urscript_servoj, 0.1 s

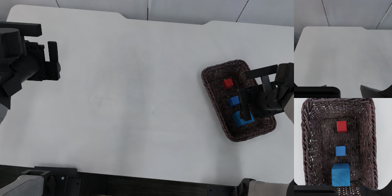R joints -13 87 53 -40 -9 -28, 269 -358 108, 30 9 -95, 29 -96 0, 74. L joints -1 72 71 -43 -1 0, 331 301 252, 72 0 -70, -1 -100 -1, 74. Camera 21 1 877, 35 0 -94, 5 -100 2
servoj([-0.2246, 1.5252, 0.9262, -0.6933, -0.1609, -0.4939]) # right
rq_move(0) # right
servoj([-0.0163, 1.2648, 1.2379, -0.7433, -0.0160, 0.0035]) # left
rq_move(0) # left

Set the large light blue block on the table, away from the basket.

servoj([-0.2426, 1.4738, 0.9059, -0.7228, -0.1832, -0.5425]) # right
